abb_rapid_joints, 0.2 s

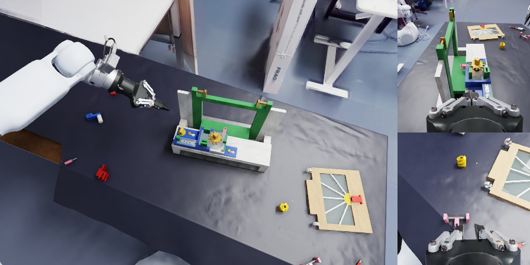R joints 3 -26 -66 116 51 -18 -39, 274 -428 81, 38 32 -87, 65 -76 0, 21. L joints -22 -32 59 -71 -51 8 67, 569 183 209, 10 -78 -62, -99 -13 0, 0. Camera 198 -45 898, 42 14 -90, 31 -95 0
T_ROB_R: MoveAbsJ [3.3,-25.5,-66.2,115.6,51.1,-17.6,-39.1], vmax, fine, tool0;
T_ROB_R: g_MoveTo 21.1;
T_ROB_L: MoveAbsJ [-21.8,-32.2,58.7,-71.5,-51.5,7.8,66.9], vmax, fine, tool0;
T_ROB_L: g_MoveTo 0.0;

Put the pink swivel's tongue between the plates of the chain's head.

T_ROB_R: MoveAbsJ [3.4,-25.2,-66.4,115.7,51.2,-17.7,-38.5], vmax, fine, tool0;
T_ROB_R: g_MoveTo 21.7;
T_ROB_L: MoveAbsJ [-21.7,-32.1,58.6,-71.6,-51.4,7.9,66.8], vmax, fine, tool0;
